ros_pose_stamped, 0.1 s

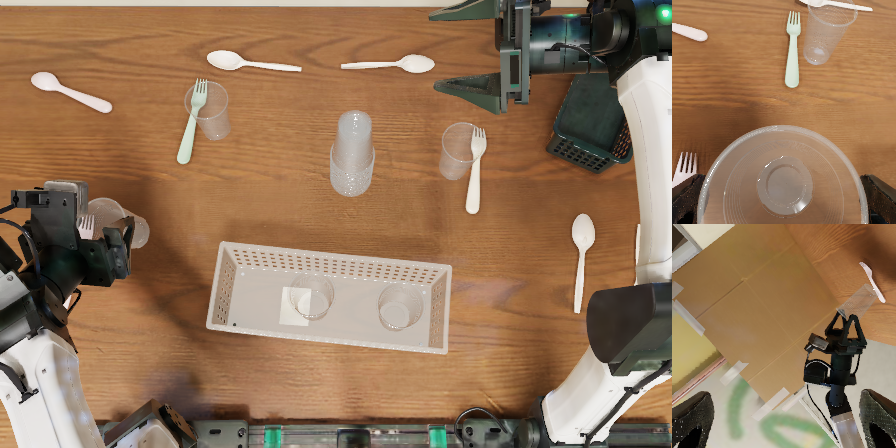R 403 -83 378, 15 94 -30, -60 -16 -78, 72. L 279 335 178, 78 -16 -61, -12 -99 11, 73. Camera 25 35 904, 33 -1 -94, 0 -100 1
right_pose: {position: {x: 0.4027, y: -0.0835, z: 0.3776}, orientation: {x: -0.750, y: 0.298, z: 0.132, w: 0.576}}
right_gripper: {position: 0.0716}
left_pose: {position: {x: 0.2789, y: 0.3347, z: 0.1777}, orientation: {x: 0.896, y: -0.027, z: 0.436, w: 0.076}}
left_gripper: {position: 0.0727}

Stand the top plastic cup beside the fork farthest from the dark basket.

right_pose: {position: {x: 0.4017, y: -0.0835, z: 0.3798}, orientation: {x: -0.751, y: 0.296, z: 0.129, w: 0.576}}
right_gripper: {position: 0.0715}
left_pose: {position: {x: 0.2740, y: 0.3672, z: 0.1555}, orientation: {x: 0.918, y: -0.019, z: 0.394, w: 0.040}}
left_gripper: {position: 0.0714}
